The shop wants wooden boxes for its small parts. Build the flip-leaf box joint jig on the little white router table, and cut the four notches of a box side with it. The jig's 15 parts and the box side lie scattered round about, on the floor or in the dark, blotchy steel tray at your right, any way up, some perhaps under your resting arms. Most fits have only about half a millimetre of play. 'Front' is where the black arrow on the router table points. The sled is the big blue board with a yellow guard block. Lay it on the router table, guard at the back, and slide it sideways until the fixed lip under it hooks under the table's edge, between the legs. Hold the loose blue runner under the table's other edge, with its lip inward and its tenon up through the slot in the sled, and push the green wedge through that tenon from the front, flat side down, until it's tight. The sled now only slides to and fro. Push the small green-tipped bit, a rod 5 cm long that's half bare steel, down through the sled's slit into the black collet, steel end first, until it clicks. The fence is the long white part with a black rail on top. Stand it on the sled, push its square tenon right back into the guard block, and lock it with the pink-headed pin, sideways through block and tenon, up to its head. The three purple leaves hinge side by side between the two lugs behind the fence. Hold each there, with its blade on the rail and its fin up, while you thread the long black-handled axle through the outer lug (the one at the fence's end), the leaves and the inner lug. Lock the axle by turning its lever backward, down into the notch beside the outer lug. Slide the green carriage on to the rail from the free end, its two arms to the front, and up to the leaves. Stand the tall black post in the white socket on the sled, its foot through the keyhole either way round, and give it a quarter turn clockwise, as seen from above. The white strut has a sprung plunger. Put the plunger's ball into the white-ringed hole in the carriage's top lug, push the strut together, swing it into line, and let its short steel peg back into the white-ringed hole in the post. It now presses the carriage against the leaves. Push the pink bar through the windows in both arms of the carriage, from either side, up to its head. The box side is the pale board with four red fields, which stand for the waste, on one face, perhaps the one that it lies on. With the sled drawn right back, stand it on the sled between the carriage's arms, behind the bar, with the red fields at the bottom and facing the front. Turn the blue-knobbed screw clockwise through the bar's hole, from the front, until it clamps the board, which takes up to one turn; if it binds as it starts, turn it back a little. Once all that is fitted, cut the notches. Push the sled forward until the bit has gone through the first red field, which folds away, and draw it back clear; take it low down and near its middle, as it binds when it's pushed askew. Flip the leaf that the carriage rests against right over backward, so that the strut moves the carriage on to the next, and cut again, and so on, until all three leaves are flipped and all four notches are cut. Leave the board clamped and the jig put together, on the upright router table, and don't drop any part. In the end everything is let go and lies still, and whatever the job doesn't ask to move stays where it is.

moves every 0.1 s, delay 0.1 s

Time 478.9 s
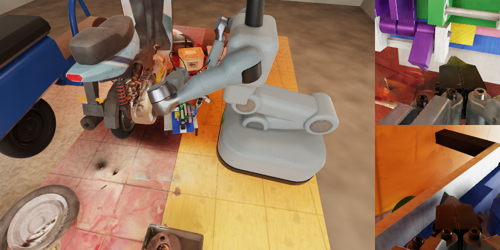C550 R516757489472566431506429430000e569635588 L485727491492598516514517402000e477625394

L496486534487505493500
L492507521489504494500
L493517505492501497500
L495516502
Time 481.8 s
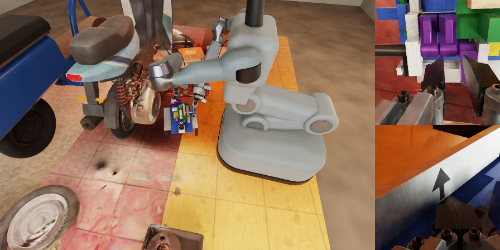C550 R509757488473567430505429430000e564636587 L484728501501600500509500400018e474621417

R484498502
R486498502 Le499495501
R486498502 Le499495501
R486498502
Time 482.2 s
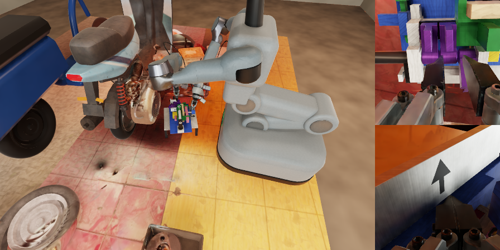C550 R507757488473567430505429430000e564637586 L484728501501600500509500400018e474620418

R484498502
R486497502
R486497502
R486498501
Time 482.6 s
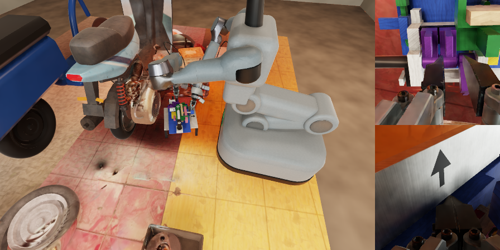C550 R506757488473567430505429430000e563637586 L484728501501600500509500400018e474620418

R484498501
R486498502
R489498502
R491498502
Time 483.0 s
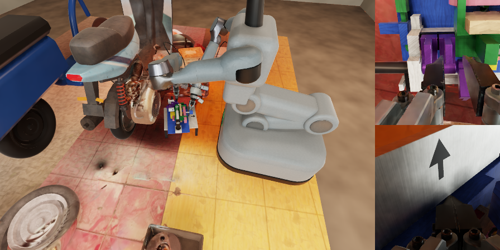C550 R504757488473567430505429430000e562637586 L484728501501600500509500400018e474620418

R491498502
R491498502
R491498502
R491498502
R491498502
R491498502
R491498502 L501505501
R491498502 L502510501
R491498502 L502511500
R491498502 L501510499
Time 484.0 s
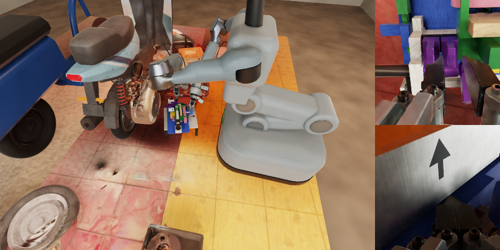C550 R504757488473567430505429430000e562637586 L485730501501600500509500400018e475621419

R491498502 L500508500
R491498502 L501508499
R491498502 L501508499
R491498502 L501505499
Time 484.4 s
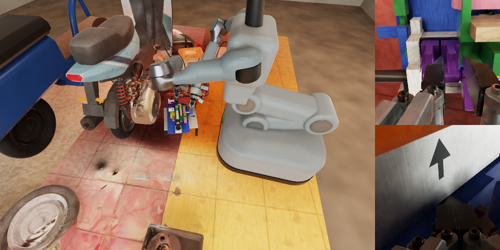C550 R504757488473567430505429430000e562637586 L485733501500600500509500400018e475622419

R491498502 L500505499
R491498502 L500506500
R491498502 L500505499e502509497
R491498502 L501503500e502507497
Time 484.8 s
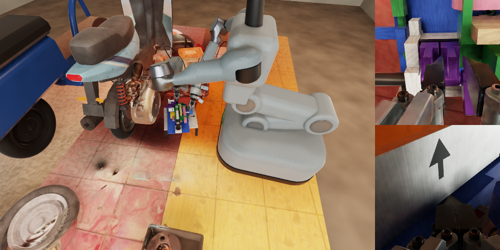C550 R504757488473567430505429430000e562637586 L485735501500600500509500400018e475624419

R491498502
R491498502
R491498502
R491498502
R491498502
R491498502
R491498502
R503493508500500501505 L500500499500500499495
R512490512 L500500499500500499495
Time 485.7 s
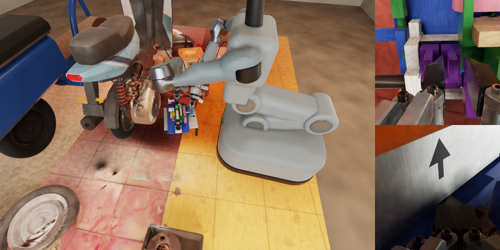C550 R504756489473566430505429430000e563636586 L485735501501600500509500400017e476625419

R517491511499500499500 L499500499500500500492
R518498504499499499500 L500500500500500500493
R516504504 L500500500500500500494
R515505503 L500500500500500500495
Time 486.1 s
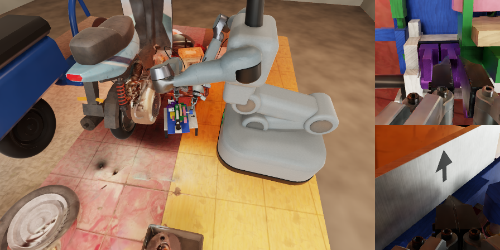C550 R509754492473566430506429430000e567634589 L485735501501600500509500400007e476625419

R512505503 L500500500500500500495
R509503502 L500500500500500500495
R508503503500500501500 L500500500500500500495
R507503503 L500500500500500500505
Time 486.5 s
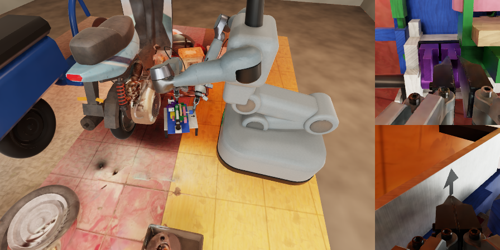C550 R512755494472566430506429430000e568633589 L485735501501600500509500400007e476625419

R508504501
R507503501
R507503502
R505502502
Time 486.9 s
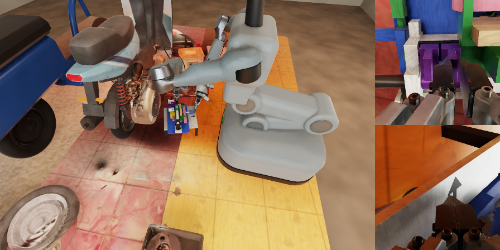C550 R515756494472566430506429430000e569633589 L485735501501600500509500400007e476625419

R503502501
R502501501
R502501501
hold
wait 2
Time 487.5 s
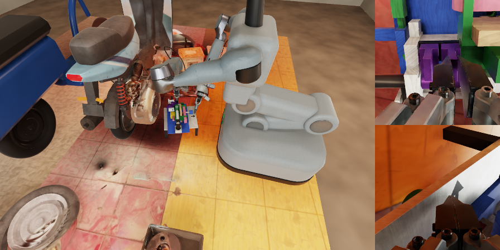C550 R516756494472566430506429430000e570633589 L485735501501600500509500400007e476625419

hold
L496496499500500501500
L492493499500500502500
L489491499499500503500
L487491498499500504500
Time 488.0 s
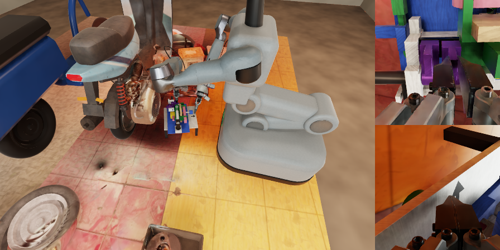C550 R516757495472566430506429430000e570633589 L483734501500600500509500400007e475624419

L485492498500500504500
L483493498500500504500
L481495498499499504500
L480497498499500504500
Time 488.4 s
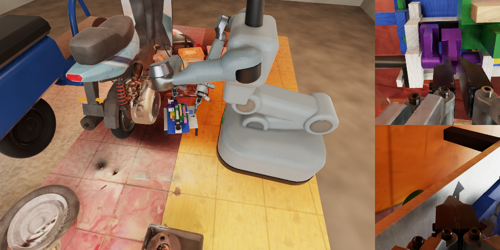C550 R516757495472566430506429430000e570633589 L479731501496600499509499400007e475622418

L479499498500500505500
L478501498500499505500
L481504498500499504500
L483505498500500504500
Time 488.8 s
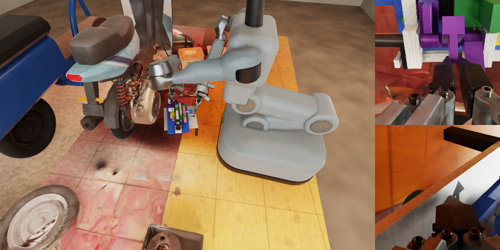C550 R516757495472566430506429430000e570633589 L473732500491600499509500400007e475621419

L486506498499500504500
L489507498499500503500
L492506499
L495505499
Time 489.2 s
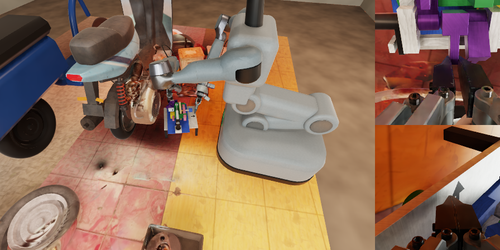C550 R516757495472566430506429430000e570633589 L469733500487599498509499400007e475621419

L496505499500500502500
L496506499e502509498
L497506499e502510498
L498506499500500501500
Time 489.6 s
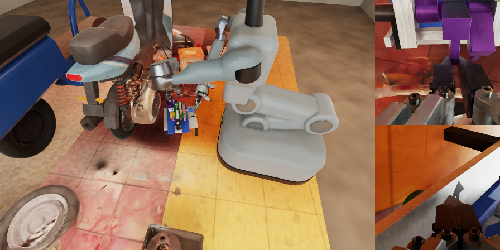C550 R516757495472566430506429430000e570633589 L467735500485599498509499400007e475623419

L499505499
L500504499
L501503500
L501502500
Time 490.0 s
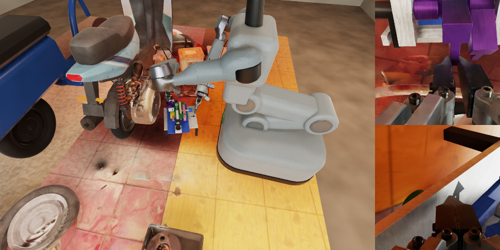C550 R516757495472566430506429430000e570633589 L466736500484599498509500400007e475624419

L502502500
L502502500
L502501500
L502501500
hold
R500500500500500500490 L501501500500500500514
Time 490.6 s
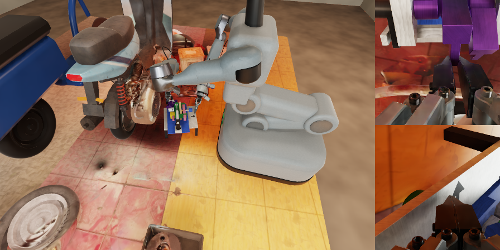C550 R516757495472566430506429430000e570633589 L466736500484599498509499400007e475624419

L501501500500500500509
L500499500500500500506
L499498501
L499498501
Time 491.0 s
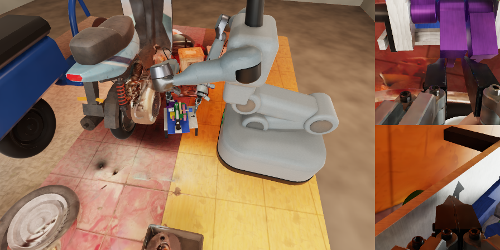C550 R516757495472566430506429430000e570633589 L467737499484599498509499400016e475624419

L499498501
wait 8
L502486500
L505471501
L503477502
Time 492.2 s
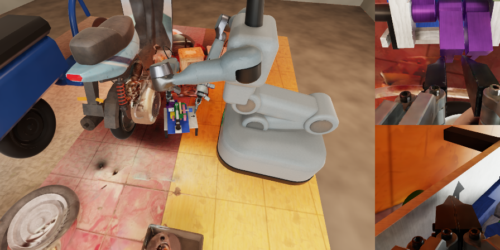C550 R516757495472566430506429430000e570633589 L467731499484599497509499400016e475622419

L501493501
L500501498
L500501498
L500502498
L500502498
L500501498
hold
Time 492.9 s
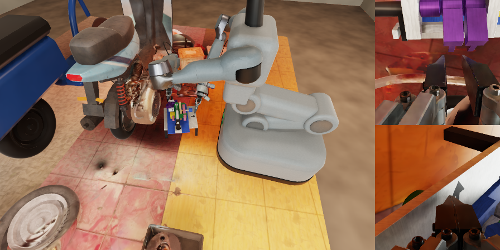C550 R516757495472566430506429430000e570633589 L468729500484599498509499400016e474620418

hold
hold
hold
L503487485510497501485
L506474469520495502485
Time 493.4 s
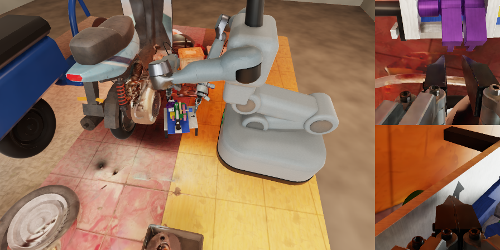C550 R516757495472566430506429430000e570633589 L468728498483599503511505401009e475620410

L508494460521495502492
L514521466520497501500
L515547475514498500500
L508556485510498500500
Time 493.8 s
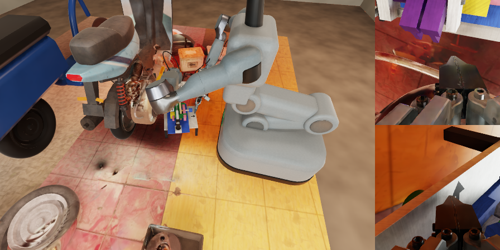C550 R516757495472566430506429430000e570633589 L469733484479593529517533407000e479624383

L502548500507499500500
L495541499503498500500
L494525506
L496518505
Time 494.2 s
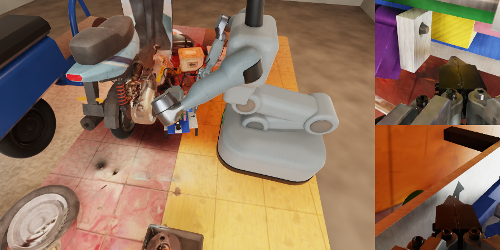C550 R516757495472566430506429430000e570633589 L469749484478591535518539410000e483633380

L496508504
L498502502
L499499502
L499499502
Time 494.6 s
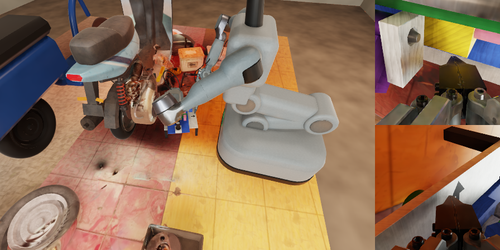C550 R516757495472566430506429430000e570633589 L468751485478591535518539410000e483635382

L499499502
L499499502
L499499502
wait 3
L502499500
L504498499
L508499499
L509502499
L511503499
L514503499
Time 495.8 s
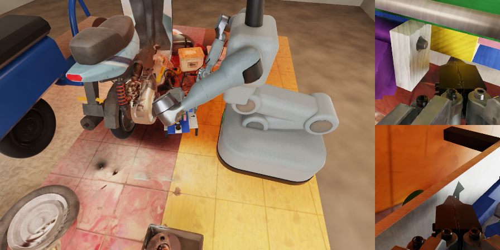C550 R516757495472566430506429430000e570633589 L469750486477590536518540410000e484635382

L517503499
L521504500
L523504500500502497500
L524505500500502497500
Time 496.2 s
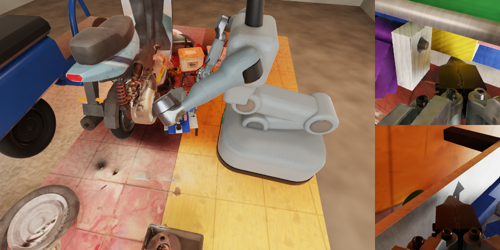C550 R516757495472566430506429430000e570633589 L471750486475590536518541410000e484636382

L524505499500502497500
L526505499499502497500
L526506499499501497500
L524506499499501497500
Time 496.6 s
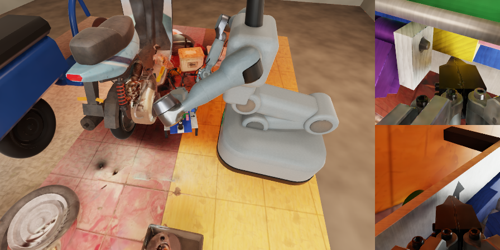C550 R516757495472566430506429430000e570633589 L475749487475590536519541411000e484636381

L523506499499502497500
L524506499499502497500
L524507499499502497500e505509498
L525507499499502497500e506510498
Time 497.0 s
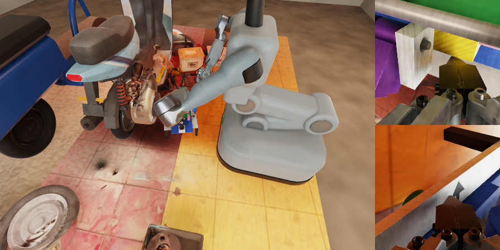C550 R516757495472566430506429430000e570633589 L476749487474590536518541411000e485637381

L524507498499502496500
L522507498499502496500
L518506497499501496500
L517506497499501496500
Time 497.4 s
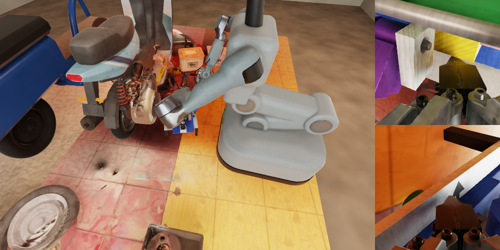C550 R516757495472566430506429430000e570633589 L478749487475590537518541411000e485638381

L517506497499501497500
L516506497499502497500
L516507497499502497500
L516507497499501497500
L515506497499501497500
L506499497499501498500
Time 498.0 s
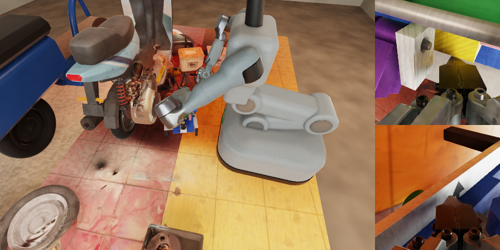C550 R516757495472566430506429430000e570633589 L478749487475590537518542411000e485637380

L497492497500500500500
L502470494496502498500
L507451491491503495500
L508442515489505494500
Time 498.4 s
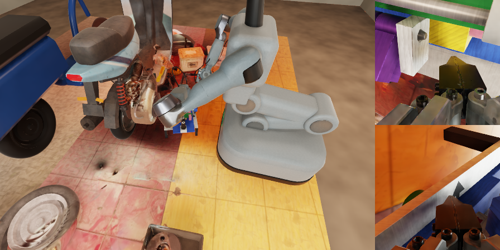C550 R516757495472566430506429430000e570633589 L480740484480593530518534408000e482633384

L507447534488506493500
L505456550487506492500
L498466551485505492500
L496490540486505493500
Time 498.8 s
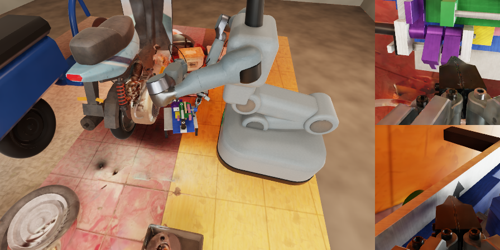C550 R516757495472566430506429430000e570633589 L486722500496599511512511401000e476624403

L493510526487503494500
L494520507492500497500
L495519501
L498512495e500498502
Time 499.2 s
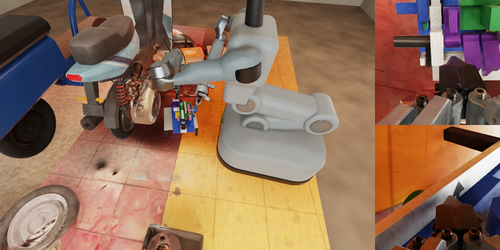C550 R516757495472566430506429430000e570633589 L484727507500600501509501400000e476624421

L500505497e499495502
hold
hold
hold
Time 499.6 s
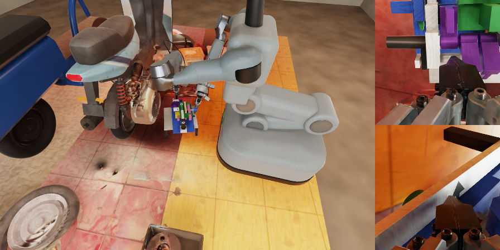C550 R516757495472566430506429430000e570633589 L484728506501600500509500400000e476623421

R497500499 L500500499500500500518
R495500499 L500500499500500500518
R494500499 L500500499500500500515
R493500499 L500500499500500500505
R493499499
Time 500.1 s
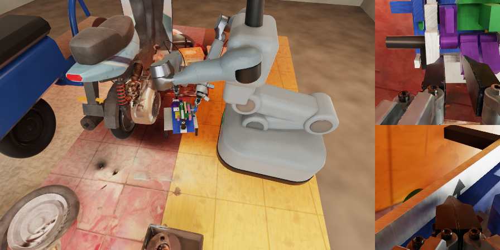C550 R514757494472566430506429430000e569634589 L484728506500600500509500400017e476623421

R493499499 Le499494503
R493499500 Le499494503
R493498500
R492497500
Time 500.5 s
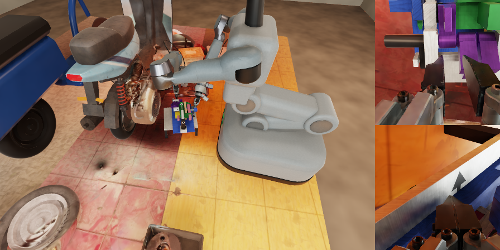C550 R512757494472566430506429430000e568634589 L483728506500600500509500400018e475622422

R494498499 L502500501
R493498499
R491498499
R489498499
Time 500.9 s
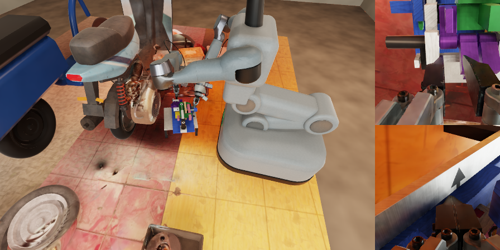C550 R512757494474566430506429430000e567634589 L484728506500600500509500400018e475622422

R489498499
R487497500
R485497500
R483497500
